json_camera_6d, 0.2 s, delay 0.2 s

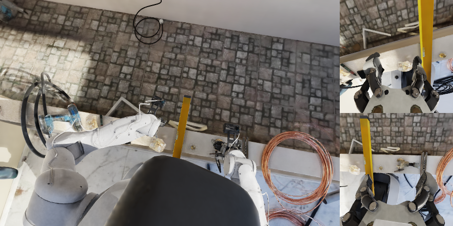R 266 142 976, 4 -26 96, 99 15 0, 120. L -69 33 1096, 14 -8 99, 91 40 -10, 82. Camera 1214, 0 -25 -97
{"right": {"position": [0.266, 0.142, 0.976], "rotation": [0.146, -0.953, -0.267, 0.989, 0.151, 0.001], "gripper": 0.120}, "left": {"position": [-0.069, 0.033, 1.096], "rotation": [0.386, -0.914, -0.126, 0.911, 0.399, -0.102], "gripper": 0.082}}

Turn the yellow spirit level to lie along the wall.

{"right": {"position": [0.266, 0.142, 0.976], "rotation": [0.146, -0.953, -0.267, 0.989, 0.151, 0.001], "gripper": 0.120}, "left": {"position": [0.011, 0.073, 1.131], "rotation": [0.239, -0.961, -0.137, 0.965, 0.251, -0.077], "gripper": 0.084}}
